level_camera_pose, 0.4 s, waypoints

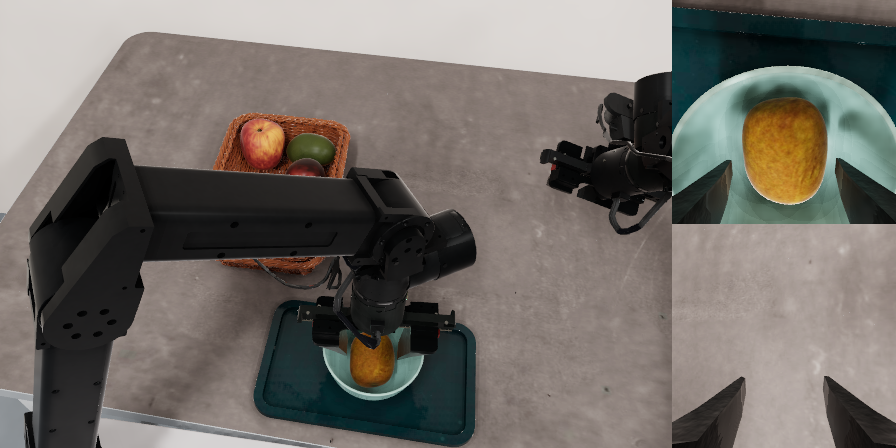R 313 579 528, -21 82 54, 94 32 -13, 45. L 47 642 320, 0 100 0, 100 0 -8, 60. Camera 702, 0 78 63, 100 0 0
R578645382479582554594532487045 L512661330500600500600500492060

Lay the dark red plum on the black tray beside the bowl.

R578645382479582554594532487046 L503644350516599504598484511065
